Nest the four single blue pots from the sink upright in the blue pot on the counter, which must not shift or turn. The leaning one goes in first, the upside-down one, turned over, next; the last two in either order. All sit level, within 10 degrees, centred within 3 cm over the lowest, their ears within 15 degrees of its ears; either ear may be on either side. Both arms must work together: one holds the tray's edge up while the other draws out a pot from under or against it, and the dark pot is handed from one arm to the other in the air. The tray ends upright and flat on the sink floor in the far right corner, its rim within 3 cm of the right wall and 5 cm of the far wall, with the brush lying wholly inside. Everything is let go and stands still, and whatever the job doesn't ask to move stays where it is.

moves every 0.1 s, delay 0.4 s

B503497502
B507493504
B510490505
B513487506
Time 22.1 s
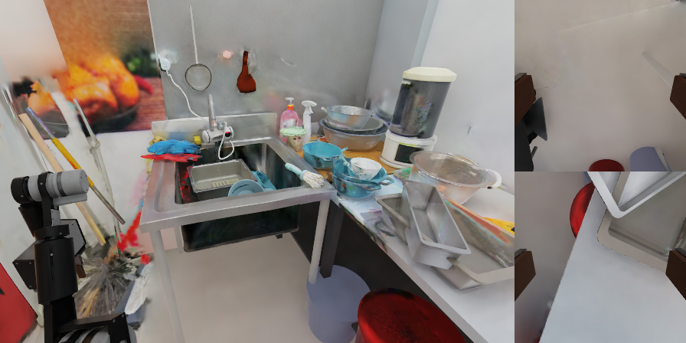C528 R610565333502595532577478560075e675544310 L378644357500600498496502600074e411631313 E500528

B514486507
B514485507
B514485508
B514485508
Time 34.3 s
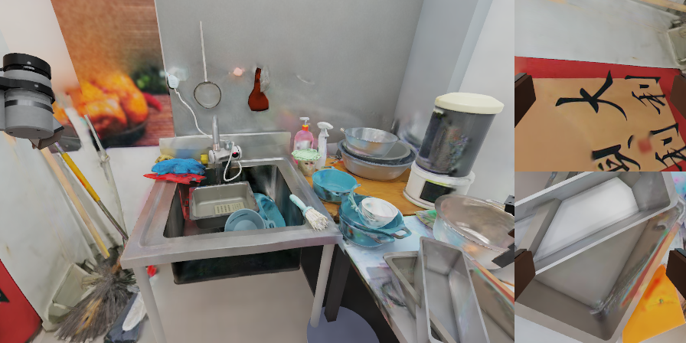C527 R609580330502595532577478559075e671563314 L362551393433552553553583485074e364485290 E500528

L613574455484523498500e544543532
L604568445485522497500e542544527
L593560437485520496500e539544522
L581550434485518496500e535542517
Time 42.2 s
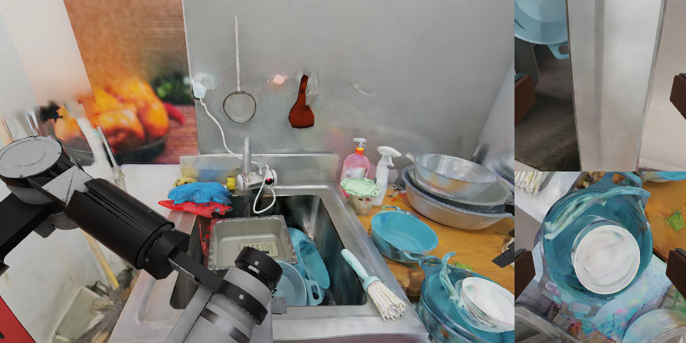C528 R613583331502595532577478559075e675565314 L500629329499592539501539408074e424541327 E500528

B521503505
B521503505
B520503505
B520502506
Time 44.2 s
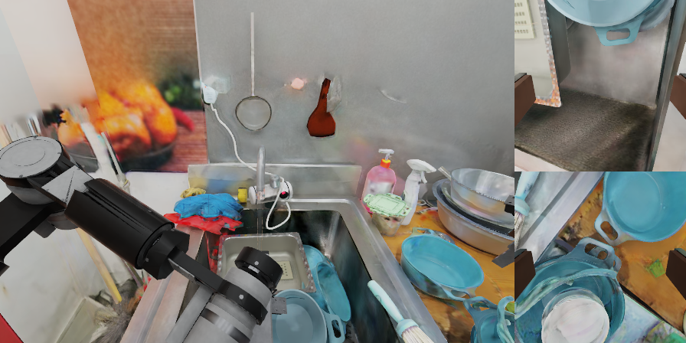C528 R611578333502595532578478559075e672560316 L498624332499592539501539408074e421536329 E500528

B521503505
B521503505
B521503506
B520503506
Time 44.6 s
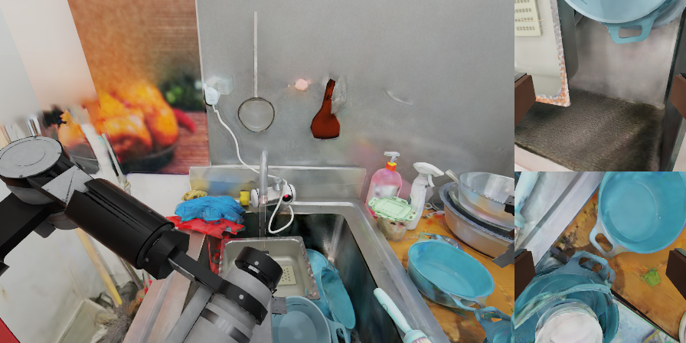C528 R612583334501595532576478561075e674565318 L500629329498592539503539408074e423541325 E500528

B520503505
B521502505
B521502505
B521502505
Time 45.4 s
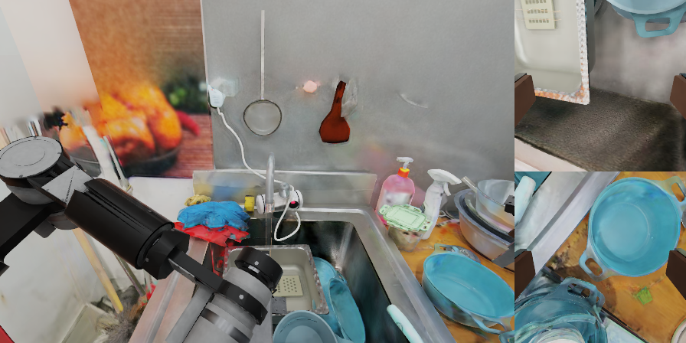C528 R613582329502595532578478558075e674565311 L500629329500592539500539408074e423541327 E500528

hold
hold
E390624
E390624
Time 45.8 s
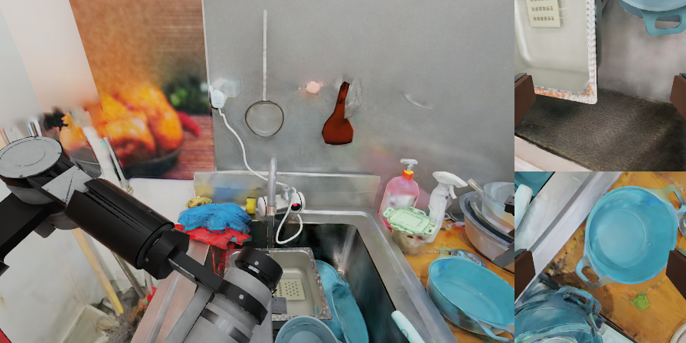C527 R613582333502595532577478560075e674564316 L500628330499592539502539408074e424540326 E498531

E437577
E485520
hold
hold
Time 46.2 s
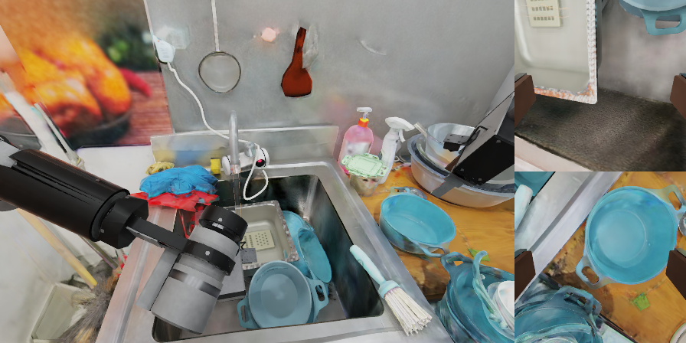C537 R598579348497595532566478572075e661561341 L487625327493592538517539409074e412537312 E489539

L498507504500500500467
L497514507500499500467
L495524512500499500488
L493531516
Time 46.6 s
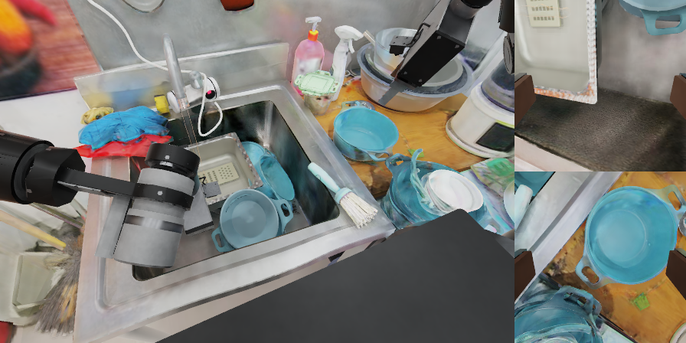C552 R569575362490595530550478584075e633557370 L466621319485592536536539415074e395534288 E478553

L493532516500499500500
L493532516
L494526512e497525504
L496518509e497522503
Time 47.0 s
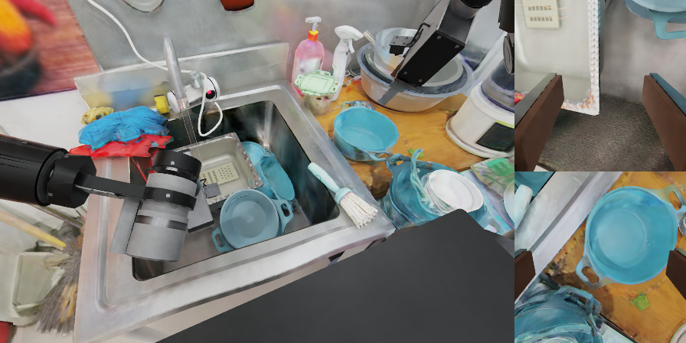C552 R569575362490595530550478584075e633557370 L464629323485592536536539415042e395538289 E478553

L498510504
L499503500
hold
hold
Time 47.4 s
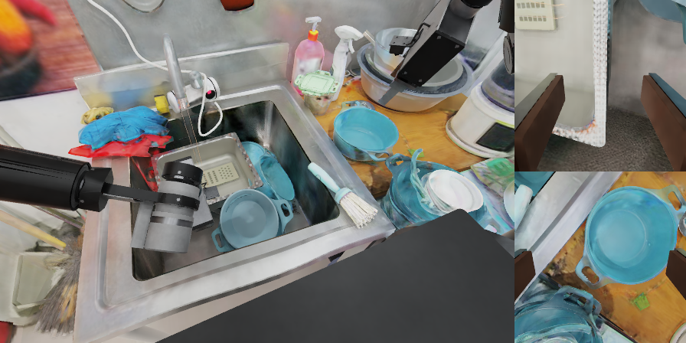C552 R569575362490595530550478584075e633557370 L462641330484592536537539416042e394547291 E478553

R498501499e500500500
R492503497498499501500e499499500
R485507494495498502500e497499501
R478511489493497502500e497497500
R473513486492497502500e497494500
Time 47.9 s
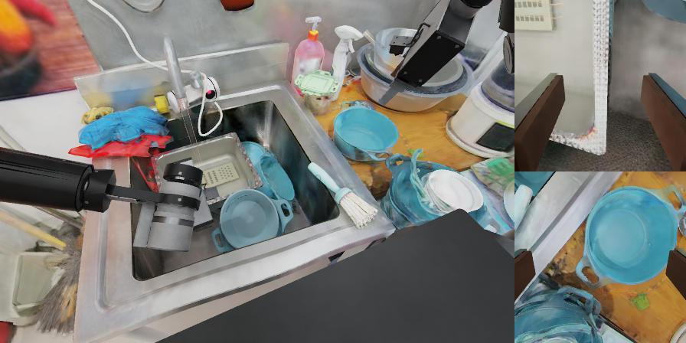C552 R569575362490595530550478584075e633557370 L461642330484592536537539416042e393549291 E478553

R469516483490498503500e497493500
R466519479487498503500e497492500
R465522478486500503500e497490499
R464524477486502504500e497489499
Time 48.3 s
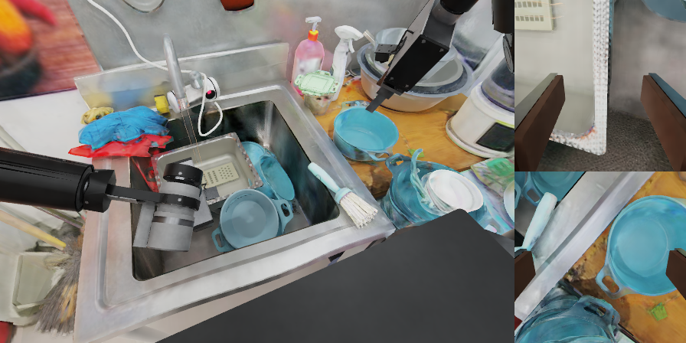C552 R561579358486597522547487587075e632556370 L461642330484592536537539416042e393549291 E478553

R465525477485504503500e497488499
R466526480484507503500e497487499
R467527485485509503500e498486498
R470529490486512502500e498485498
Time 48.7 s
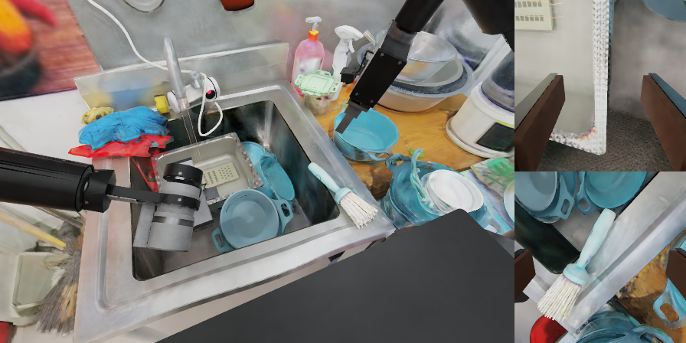C552 R542589348478598499547511588075e631551369 L461642330484592536537539416042e393549291 E478553

R473530497487514502500e499484498
R476530505489516502500e500484497
R480531513491518502500e500484497
R485531520493518502500e500483496
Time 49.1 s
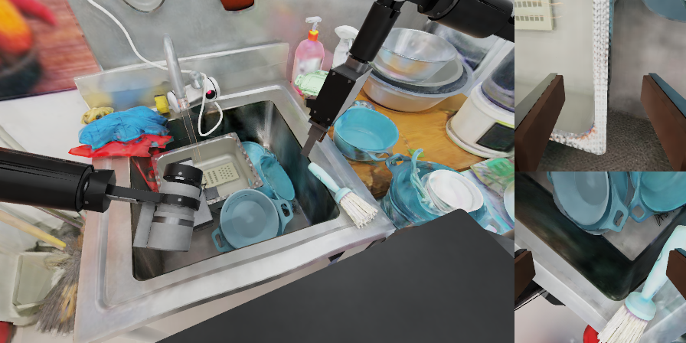C552 R529599341472594481555532577075e630546369 L461642330484592536537539416042e393549291 E478553

R490530527496518501500e499483496
R495528532498518501500e499484496
R499525534499517501500e500486496
R502521534500515501500e499487497
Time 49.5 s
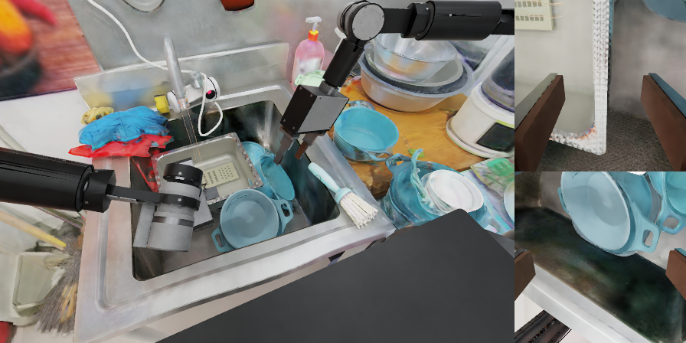C552 R517612344462589475571546554075e629539368 L461642330484592536537539416042e393549291 E478553

R504517532501513501500e500489497
R506514528501510500500e500491497
R505510520501507500500e499493498
R503505512501504500500e500496499
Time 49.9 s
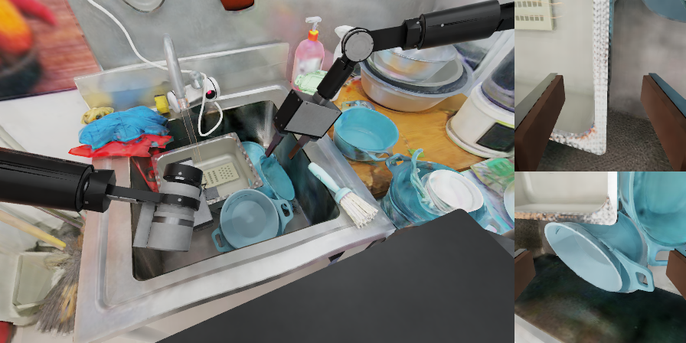C552 R515625360453587485582550529075e629532366 L461642330484592536537539416042e393549291 E478553

R502502504e501499499
hold
hold
hold
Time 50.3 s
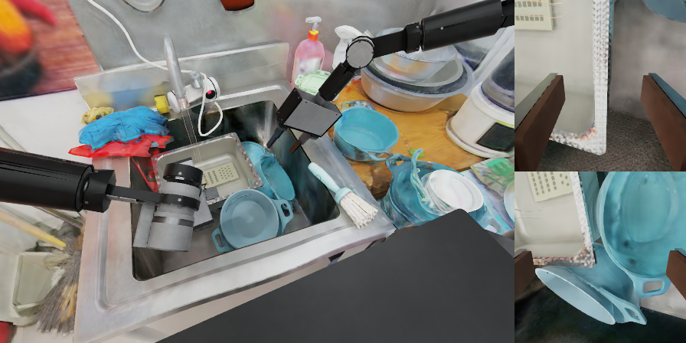C552 R517629369451587491584550521075e629529365 L461642330484592536537539416042e393549291 E478553

hold
L498508503500499500500
L495515505
L494521506
L494525508
L495525509e498525501
L495524509e498526501
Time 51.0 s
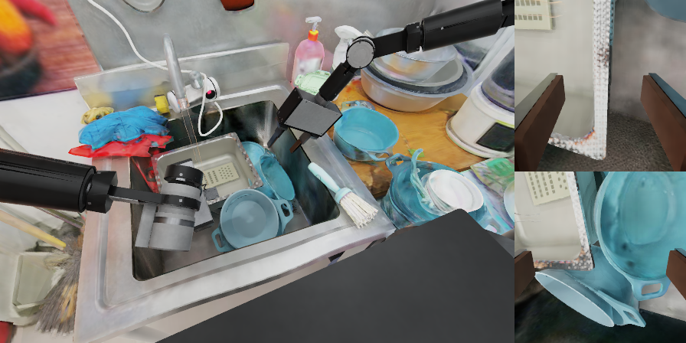C552 R517629370451587492585549520075e629529365 L460645331484592536538539416042e393551291 E478553

L496522506
L497518506
L499510504500500501460
L500502500500500501460
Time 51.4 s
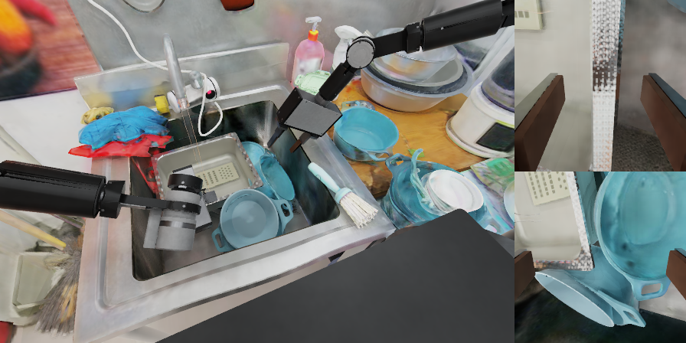C552 R517629370451587492585549520075e629529365 L458656335484592536538539416042e392559291 E478553

L500500500500500500483e498505500
L500500500500500500488e497505500
L500500500500500500488
L500500500500500500488
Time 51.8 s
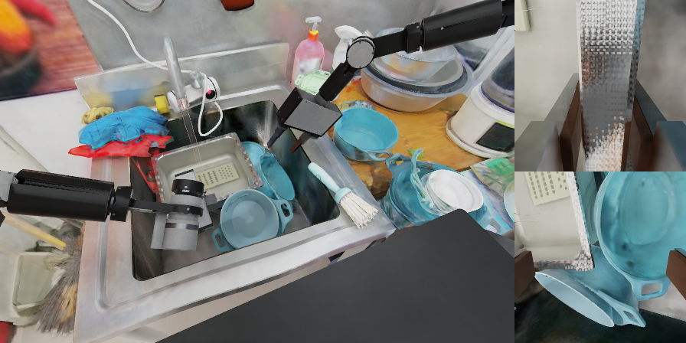C552 R517629370451587492585549520075e629529365 L457661337484592536538539416015e393563291 E478553

hold
hold
hold
hold
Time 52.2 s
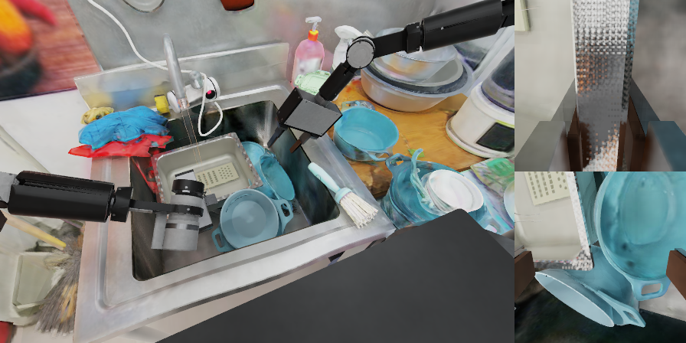C552 R517629370451587492585549520075e629529365 L457661337483592536538540416013e392564291 E478553

L501490500500500498490
L501481499500500496490
L505473497499498486490
L510468496497497477490
L509468495497497475490
L508469494498497474490e445517484
L506463485493499480490
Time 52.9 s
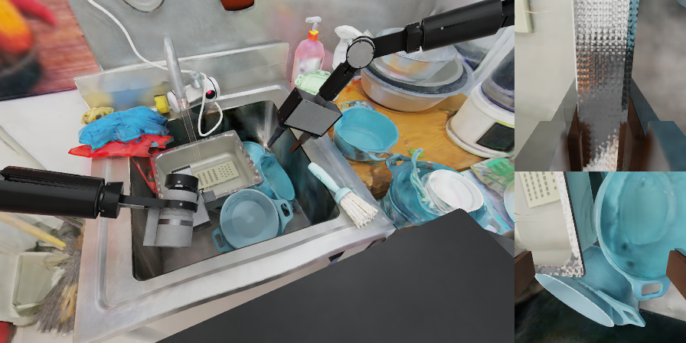C552 R517629370451587492585549520075e629529365 L459653336494594535543534416013e384563290 E478553

L505457476489501487490
R495505500500500499466 L504455469487504497490
R491511499501500498466 L501456463485507505490
R487517498502500496488 L490463467493507513490
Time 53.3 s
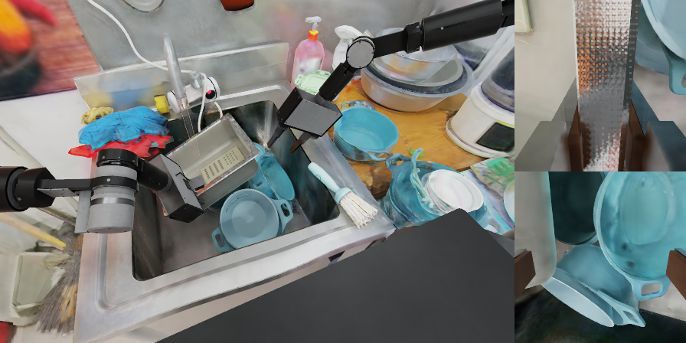C552 R517629370451587492585549520075e628528365 L463638331527592527554509416013e365563286 E478553

R484521498502500495500 L477471470500506519490
R486517497501500496500 L477482480504503517490
R490513497501500497500 L480492491507502513490
R495507499 L489497496504501507490
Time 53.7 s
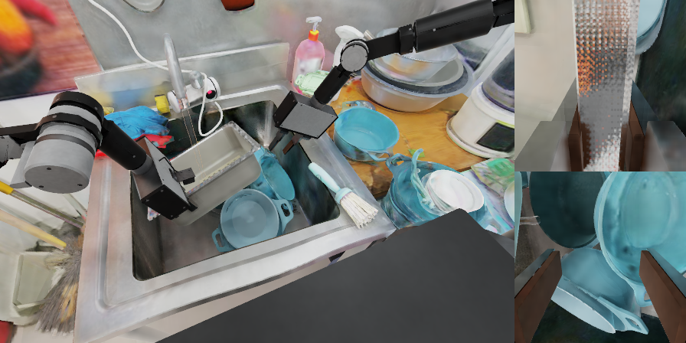C552 R514632369453588493586547520043e624528366 L462622317525596509548496413013e364553285 E478553

R499502500 L498499499
hold
hold
hold
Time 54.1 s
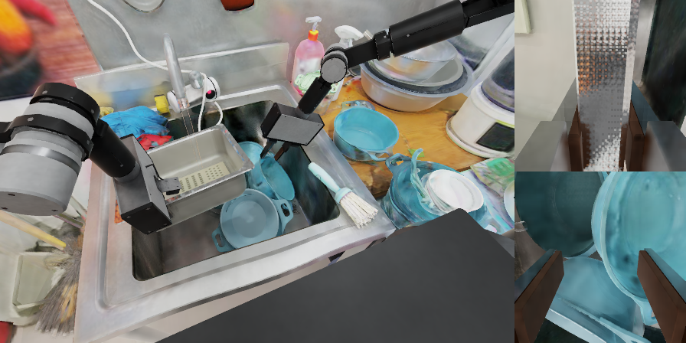C552 R509639369458591495588542521042e613528368 L453615310502599514544511411013e369539284 E478553

R497507500499499499500
R494513500
R491519500499500499500
R490523500
R490522498
R491521498499500500500
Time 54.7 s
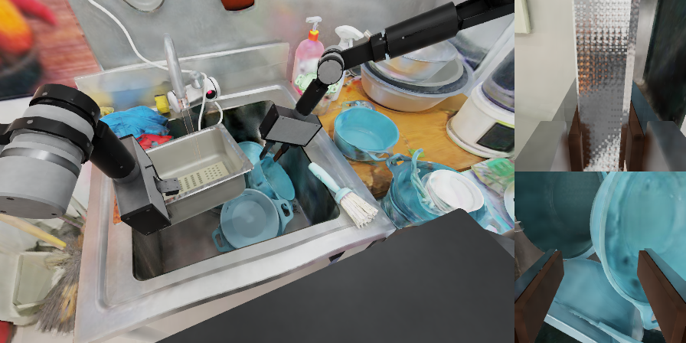C552 R508641369459591494588541522042e611530369 L453615309502599514544512411013e369538284 E478553

R493518498
R494515498
R497508499500500500460
R499502500500500500460
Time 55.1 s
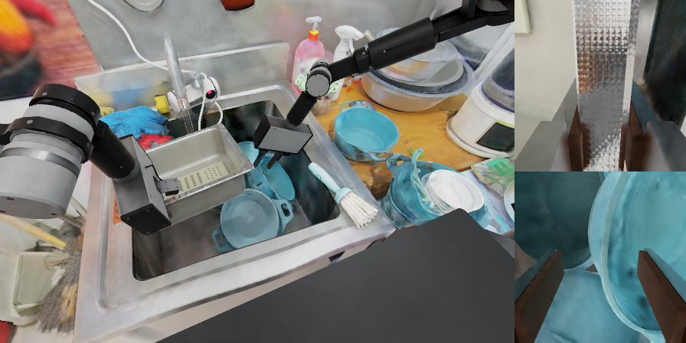C552 R503651369459591493589541521042e604536371 L453615310502599514544512411013e369538284 E478553

R500501500500500500483
R500501500500500500490
R500500500499501500490
R500500499499501500490
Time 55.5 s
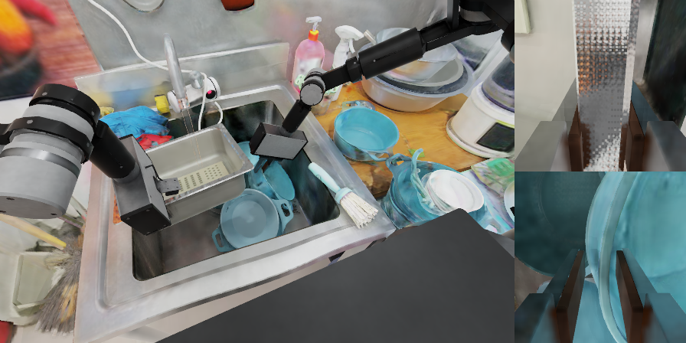C552 R502655368459591493589541521014e601539372 L453615310502599514544512411013e369538284 E478553

hold
hold
hold
hold
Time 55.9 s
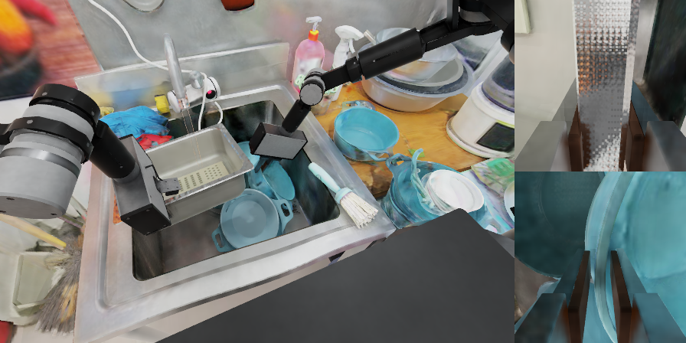C552 R501655368459591493589541521011e602539372 L453615310502599514544512411013e369538284 E478553

R501494498500493500490
R501487496500486501490
R499482496500484503490
R499479496499484503491
R495469501500491502491
R491459506
R489450506502501496492
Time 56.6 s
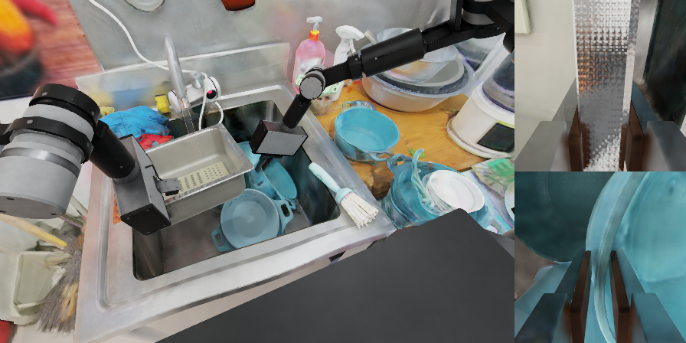C552 R502650366460590485583543536010e605540372 L453615310502599514544512411013e369538284 E478553

R487446505504503491493
R488454501507505485493
R491464498508507480493
R500468499509508477492
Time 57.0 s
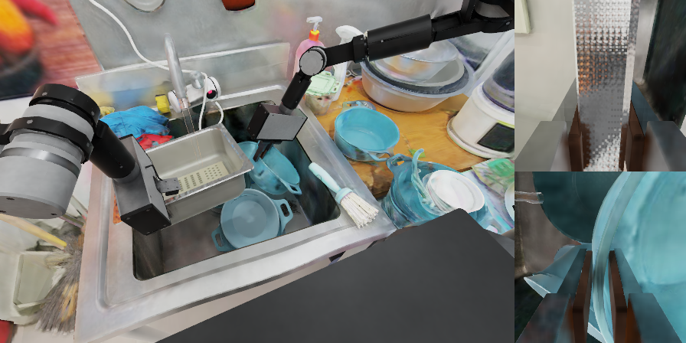C552 R500636367461590482581543541009e605536371 L453615310502599514544512411013e369538284 E478553

R507471499509509476491
R526473505507507480490
R543475511506505483488
R549478514504505487489
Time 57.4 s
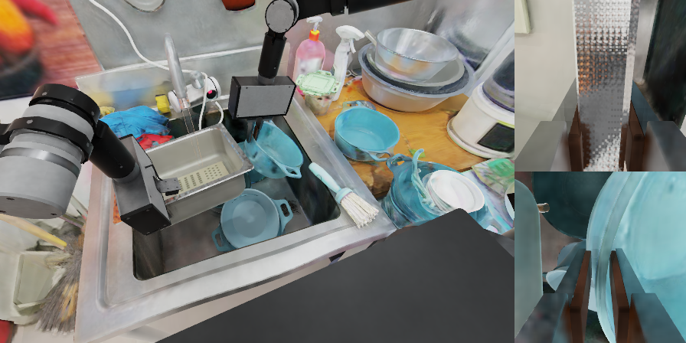C552 R497617367486599494592516535011e587516362 L453615309502599514544512411013e369538284 E478553

R500500500500500500490 B500500500
R500500500500500500492 B500500500
R495498500500500501492
R498500500500500501492
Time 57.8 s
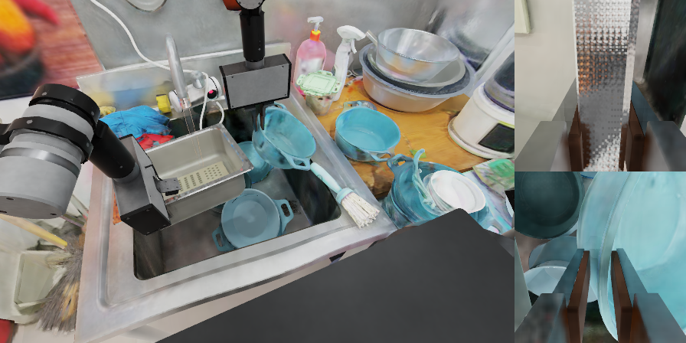C553 R502609368504600501596496527009e577507355 L455616311502599514544512411013e371539285 E478553

hold
hold
hold
hold
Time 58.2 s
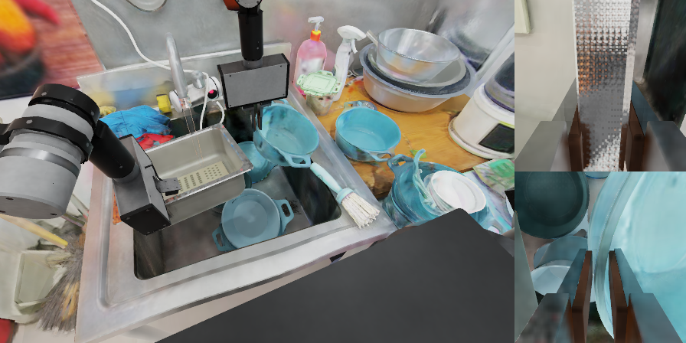C553 R503609368505600501596495526009e577507355 L455616311502599514544512411013e371539285 E478553

R509497503500499497492
R519493505500499495492
R531489509500500492492
R541486512500500490492
R545485513500500489492
R549485514500500488492
